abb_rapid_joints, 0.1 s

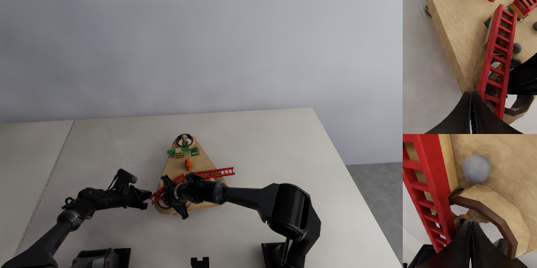R joints 62 105 -67 5 24 113, 199 103 126, 24 51 -83, -75 -44 -49, 0. L joints 2 68 -23 -62 46 76, 211 174 143, 37 -61 -70, -57 -74 35, 0. Camera -96 -35 887, 62 0 -79, -3 -100 -3
T_ROB_R: MoveAbsJ [62.4,104.9,-66.9,4.9,24.2,113.3], vmax, fine, tool0;
T_ROB_R: g_MoveTo 0.0;
T_ROB_L: MoveAbsJ [2.4,68.2,-22.6,-61.9,45.8,75.5], vmax, fine, tool0;
T_ROB_L: g_MoveTo 0.0;

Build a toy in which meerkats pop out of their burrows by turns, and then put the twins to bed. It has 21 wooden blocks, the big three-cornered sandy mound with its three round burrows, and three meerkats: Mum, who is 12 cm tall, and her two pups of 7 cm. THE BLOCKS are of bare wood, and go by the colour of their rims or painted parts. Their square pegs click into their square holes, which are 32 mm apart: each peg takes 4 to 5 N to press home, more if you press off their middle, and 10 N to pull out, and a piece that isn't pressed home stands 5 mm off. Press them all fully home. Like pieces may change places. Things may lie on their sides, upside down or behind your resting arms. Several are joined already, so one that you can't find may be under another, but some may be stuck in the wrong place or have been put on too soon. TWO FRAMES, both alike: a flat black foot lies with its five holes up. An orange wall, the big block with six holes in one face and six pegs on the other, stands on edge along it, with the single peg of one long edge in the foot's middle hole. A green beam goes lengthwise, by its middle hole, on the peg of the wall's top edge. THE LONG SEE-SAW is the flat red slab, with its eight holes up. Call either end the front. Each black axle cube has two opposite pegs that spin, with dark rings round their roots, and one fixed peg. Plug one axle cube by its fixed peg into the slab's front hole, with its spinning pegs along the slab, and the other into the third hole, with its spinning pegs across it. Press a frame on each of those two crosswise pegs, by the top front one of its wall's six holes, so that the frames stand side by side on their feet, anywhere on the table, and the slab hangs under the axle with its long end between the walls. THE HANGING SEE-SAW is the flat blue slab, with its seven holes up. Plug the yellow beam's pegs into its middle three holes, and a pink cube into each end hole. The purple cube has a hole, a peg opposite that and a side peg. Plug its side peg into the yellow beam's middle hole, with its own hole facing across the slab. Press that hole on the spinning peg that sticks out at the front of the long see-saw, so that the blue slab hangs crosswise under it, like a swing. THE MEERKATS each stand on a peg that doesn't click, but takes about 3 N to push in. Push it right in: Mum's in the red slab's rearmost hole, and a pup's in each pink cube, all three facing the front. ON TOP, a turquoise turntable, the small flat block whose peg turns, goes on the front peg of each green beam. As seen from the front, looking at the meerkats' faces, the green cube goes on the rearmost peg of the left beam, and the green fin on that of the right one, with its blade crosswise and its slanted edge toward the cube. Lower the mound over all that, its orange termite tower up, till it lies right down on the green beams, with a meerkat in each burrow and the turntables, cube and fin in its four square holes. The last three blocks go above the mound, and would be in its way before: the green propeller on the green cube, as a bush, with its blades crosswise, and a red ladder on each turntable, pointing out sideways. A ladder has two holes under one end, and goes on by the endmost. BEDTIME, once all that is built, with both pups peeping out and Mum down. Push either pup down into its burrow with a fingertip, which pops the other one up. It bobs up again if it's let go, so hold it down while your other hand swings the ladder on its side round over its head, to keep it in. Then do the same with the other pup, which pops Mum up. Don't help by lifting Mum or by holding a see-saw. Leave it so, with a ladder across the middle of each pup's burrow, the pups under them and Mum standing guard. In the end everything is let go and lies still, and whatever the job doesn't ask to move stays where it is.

T_ROB_R: MoveAbsJ [63.4,100.8,-65.8,3.7,26.7,115.3], vmax, fine, tool0;
T_ROB_L: MoveAbsJ [-2.6,63.9,-19.8,-61.7,42.0,69.4], vmax, fine, tool0;
